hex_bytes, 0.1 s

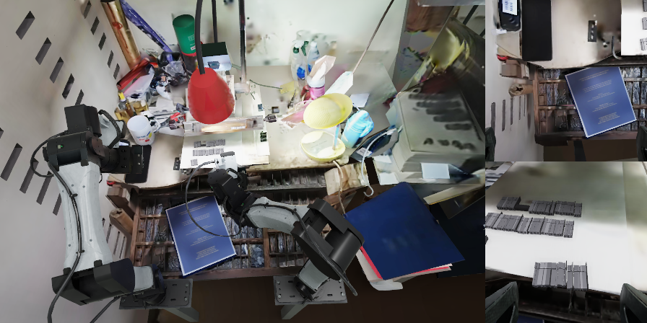R -72 810 496, -18 42 89, 98 -1 20, 69. L -334 652 422, -3 89 46, 100 2 3, 98. Camera 850, -2 84 54, 100 2 0

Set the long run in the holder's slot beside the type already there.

7FC7F582080C8007F94EC800800800800800800000
